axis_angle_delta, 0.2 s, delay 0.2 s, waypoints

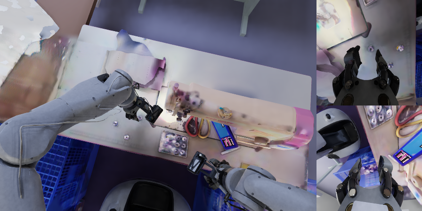R 290 -147 133, 7 19 -98, 94 -35 -1, 49. L 455 164 43, -13 -33 -94, -93 37 0, 41. Camera 297 90 916, 24 1 -97, 22 -97 5

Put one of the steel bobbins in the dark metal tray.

right position: -0.1 0.0 0.0; rotation: -0.21 -0.69 0.69 0.4; gripper: 5.0
left position: -0.8 0.6 -2.4; rotation: 0.77 -0.16 0.62 1.0; gripper: 4.2
